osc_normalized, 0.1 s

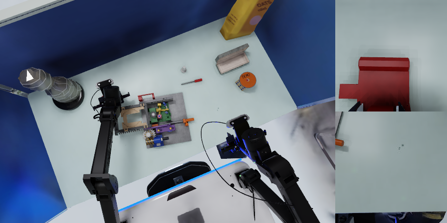R 222 -282 196, 48 -1 -88, -1 -100 0, 35. L 588 143 27, 56 14 -82, 3 -99 -15, 31. Camera 284 -35 968, 14 -6 -99, -37 -93 0

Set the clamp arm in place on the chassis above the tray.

[0.000, 0.000, 0.000, 0.000, 0.000, 0.000, 0.19, -0.001, 0.000, 0.004, 0.000, 0.000, 0.000, 0.29]
